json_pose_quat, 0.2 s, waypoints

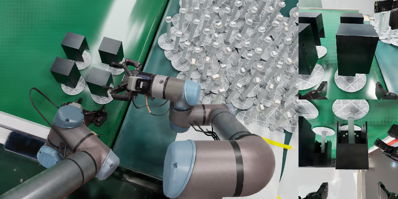R 588 158 203, 17 97 -17, -98 18 0, 87. L 522 216 89, 80 -14 -59, -17 -99 0, 88. Camera 154 -44 1099, 38 5 -93, 13 -99 0
{"right": {"position": [0.588, 0.158, 0.203], "rotation": [0.495, -0.490, 0.587, 0.414], "gripper": 0.087}, "left": {"position": [0.522, 0.216, 0.089], "rotation": [0.039, 0.888, -0.076, 0.452], "gripper": 0.088}}

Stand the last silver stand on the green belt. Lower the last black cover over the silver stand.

{"done": true}
